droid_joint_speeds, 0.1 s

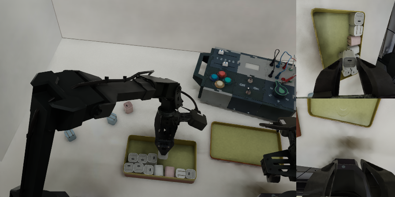R joints -2 -41 71 -1 59 -1, 105 -297 143, 0 0 -100, 1 -100 0, 52. L joints -46 28 12 -15 69 57, 215 2 87, -40 5 -92, -91 9 40, 29. Camera -110 44 820, 57 0 -82, 0 -100 0

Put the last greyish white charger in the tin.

[0.00, 0.00, 0.00, 0.00, 0.00, 0.00, 0.22, 0.01, 0.00, 0.03, 0.00, -0.02, 0.01, 0.78]
